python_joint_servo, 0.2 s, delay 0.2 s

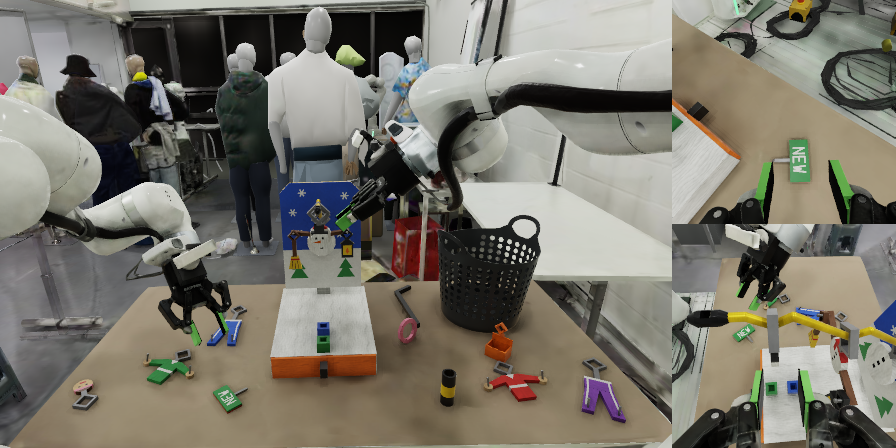R joints 27 -12 0 -117 51 121 -82, 458 -19 343, 0 76 -65, 100 -2 -2, 34. L joints -16 2 10 -122 -30 88 144, 381 249 138, -54 -47 -70, -66 75 1, 48. Camera -309 -14 611, 94 1 -34, 1 -100 -2
right.servo_j([0.464, -0.201, -0.001, -2.034, 0.893, 2.117, -1.438])
right.gripper.move(0.034)
left.servo_j([-0.275, 0.032, 0.180, -2.125, -0.516, 1.535, 2.515])
left.gripper.move(0.048)

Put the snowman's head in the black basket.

right.servo_j([0.474, -0.203, -0.009, -2.036, 0.914, 2.099, -1.489])
left.gripper.move(0.047)
